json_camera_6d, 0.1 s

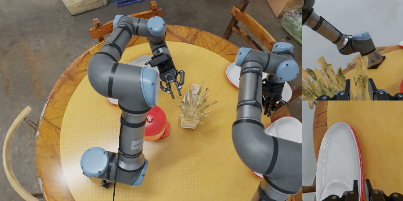R 530 58 1236, 2 86 50, -61 -39 69, 14. L 109 -26 1178, 31 91 -26, -88 38 30, 30. Camera 1316, 0 -36 -93
{"right": {"position": [0.530, 0.058, 1.236], "rotation": [-0.793, 0.320, -0.518, -0.609, -0.390, 0.691], "gripper": 0.014}, "left": {"position": [0.109, -0.026, 1.178], "rotation": [-0.371, -0.136, -0.919, -0.876, 0.380, 0.298], "gripper": 0.030}}

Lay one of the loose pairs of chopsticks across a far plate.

{"right": {"position": [0.530, 0.058, 1.236], "rotation": [-0.793, 0.321, -0.517, -0.608, -0.390, 0.691], "gripper": 0.014}, "left": {"position": [0.116, -0.007, 1.172], "rotation": [-0.377, -0.142, -0.915, -0.876, 0.376, 0.303], "gripper": 0.030}}
